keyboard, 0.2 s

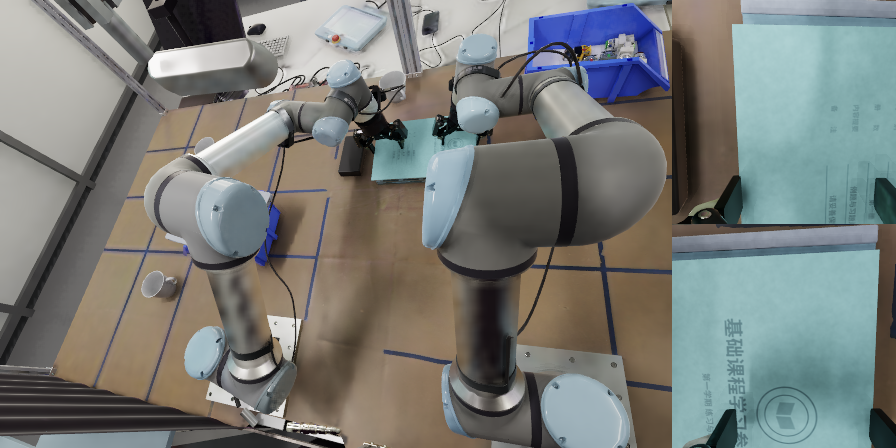R 63 852 637, -14 99 2, 98 15 -15, 88. L -138 853 670, 14 99 -2, 98 -15 -15, 88. Camera 927, -30 84 44, 94 34 0

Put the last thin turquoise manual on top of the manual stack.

R> d2 f1 w6 L> d2 f1 w5 e1 x1
